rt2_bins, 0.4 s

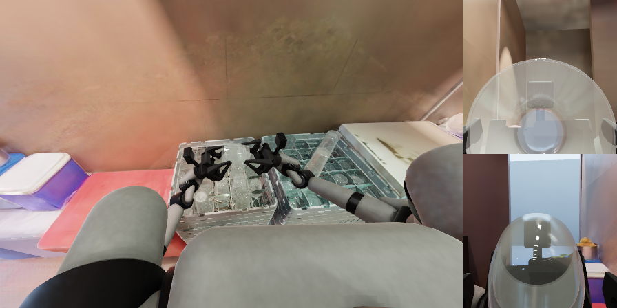R 424 5 1047, -10 91 39, 99 10 0, 81. L 415 71 1049, 9 -79 60, -99 -12 0, 73. Base. Camera 64 61 1410, 70 -1 -71, -2 -100 0

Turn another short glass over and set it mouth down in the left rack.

0 127 131 129 127 128 129 210 128 129 128 128 128 128 164 128 128 128
